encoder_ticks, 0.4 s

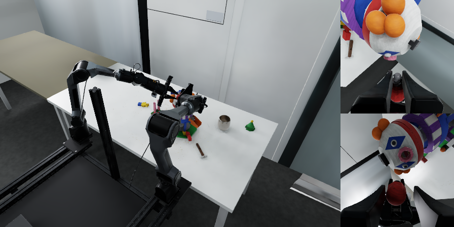R joints 5 77 -53 68 48 34, 331 -124 276, 50 71 -49, -69 -2 -73, 46. L joints -46 97 -75 -42 10 -77, 347 -95 267, 52 -71 -46, 68 2 73, 15. Camera -458 -636 948, 63 45 -63, 59 -81 1
2101,2929,1443,2823,2596,2432,46,1525,3156,1193,1568,2159,1172,15

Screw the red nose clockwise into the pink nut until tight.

2100,2934,1430,2822,2598,2434,17,1525,3155,1193,1561,2158,1180,0
